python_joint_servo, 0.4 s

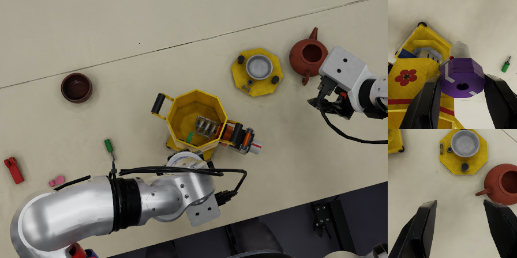R joints -112 -94 119 2 76 25 39, 307 -237 133, 42 41 -81, 70 -71 1, 47. L joints -119 45 -100 -34 -2 20 -70, 233 36 126, 27 6 -96, -18 98 1, 38. Camera 139 34 833, 21 -5 -98, -22 -97 0
right.servo_j([-1.955, -1.633, 2.079, 0.028, 1.325, 0.445, 0.673])
right.gripper.move(0.047)
left.servo_j([-2.072, 0.792, -1.752, -0.599, -0.038, 0.353, -1.218])
left.gripper.move(0.038)

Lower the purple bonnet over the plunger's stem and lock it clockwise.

right.gripper.move(0.048)
left.servo_j([-2.047, 0.773, -1.776, -0.603, -0.009, 0.379, -1.196])
left.gripper.move(0.000)
